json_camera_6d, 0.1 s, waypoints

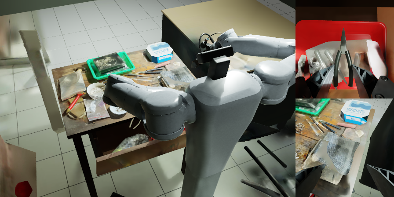R 258 -183 1394, -41 26 87, 74 -46 49, 78. L 126 156 1398, -9 52 85, 93 -26 26, 33. Camera 984, 0 -72 -69
{"right": {"position": [0.258, -0.183, 1.394], "rotation": [-0.527, -0.850, 0.001, 0.744, -0.460, 0.485], "gripper": 0.078}, "left": {"position": [0.126, 0.156, 1.398], "rotation": [-0.355, -0.813, 0.461, 0.930, -0.257, 0.262], "gripper": 0.033}}

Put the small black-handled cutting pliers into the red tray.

{"right": {"position": [0.257, -0.183, 1.393], "rotation": [-0.528, -0.849, 0.002, 0.743, -0.461, 0.486], "gripper": 0.078}, "left": {"position": [0.124, 0.177, 1.417], "rotation": [-0.354, -0.812, 0.465, 0.930, -0.254, 0.264], "gripper": 0.000}}
